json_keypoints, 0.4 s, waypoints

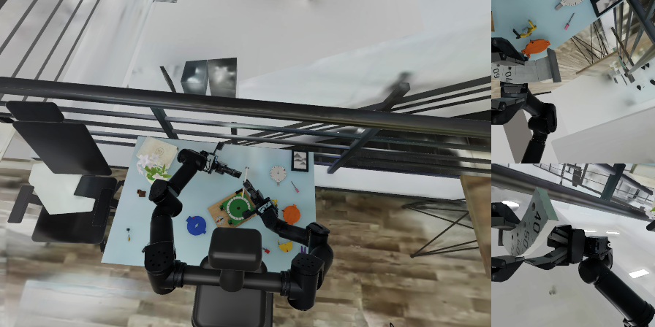R 435 -19 234, 63 65 42, -56 0 83, 34. L 467 25 265, -28 -95 -11, -44 2 90, 42. Camera 72 -22 1427, 37 1 -93, 8 -100 2
{"right": {"points": [359.0, -97.1, 183.2, 449.9, -19.3, 211.5, 419.9, -19.3, 256.5]}, "left": {"points": [500.1, 139.9, 279.0, 453.2, 26.0, 293.3, 480.4, 24.8, 237.3]}}

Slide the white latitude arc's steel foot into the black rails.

{"right": {"points": [335.7, -76.6, 178.0, 443.3, -23.8, 189.9, 441.2, -27.8, 209.4]}, "left": {"points": [510.0, 171.4, 285.1, 447.8, 67.9, 256.8, 480.3, 82.0, 204.4]}}
